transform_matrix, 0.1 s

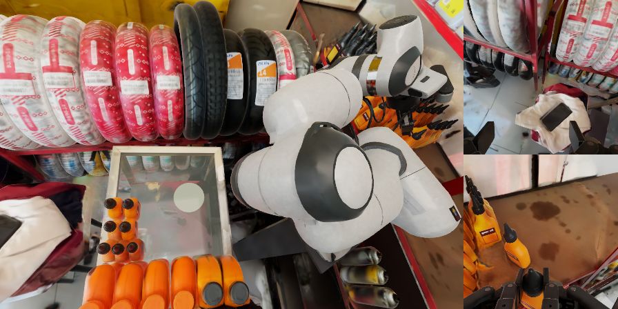R 97 -773 450, -56 -49 -67, -70 71 5, 25. L 347 548 569, 46 -2 -89, 1 -100 3, 90. Camera 57 6 876, 33 -40 -86, -46 -86 23
right matrix: -0.451 -0.698 -0.556 0.097 -0.495 0.714 -0.495 -0.773 0.743 0.052 -0.668 0.450; gripper: 0.025
left matrix: 0.888 0.009 0.461 0.347 0.020 -1.000 -0.019 0.548 0.460 0.026 -0.887 0.569; gripper: 0.090

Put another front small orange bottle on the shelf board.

right matrix: -0.510 -0.630 -0.586 0.090 -0.479 0.774 -0.415 -0.789 0.715 0.069 -0.696 0.443; gripper: 0.000
